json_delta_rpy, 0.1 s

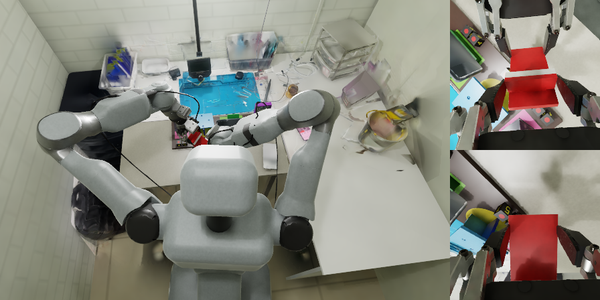R 429 89 88, 38 33 -86, -85 49 -19, 62. L 442 135 147, 2 -32 -95, -85 49 -19, 62. Camera -187 -14 1140, 50 1 -87, 4 -100 1

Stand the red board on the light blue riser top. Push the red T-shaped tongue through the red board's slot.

{"right": {"grip": 0.21}, "left": {"position": {"x": 0.2, "y": 0.2, "z": -0.5}, "grip": 0.21}}
